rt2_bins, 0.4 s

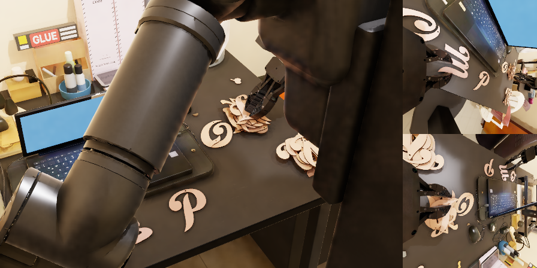R 439 -154 61, 8 59 -80, 100 -9 3, 23. L 205 331 18, 36 -57 -74, -85 -53 -1, 31. Camera -487 483 838, 70 -37 -61, -46 -89 0

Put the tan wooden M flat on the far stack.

0 128 128 128 128 128 128 197 128 128 128 128 128 128 255
